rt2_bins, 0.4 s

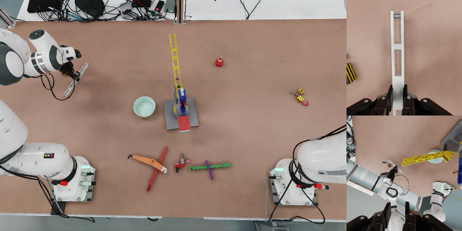R 573 -119 527, -17 80 -58, -84 -42 -34, 27. L 521 613 39, 1 -3 -100, -39 -92 2, 18. Camera -124 9 1060, 38 3 -93, 2 -100 -3

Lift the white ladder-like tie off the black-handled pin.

0 128 128 128 128 128 128 176 129 128 119 128 128 128 255
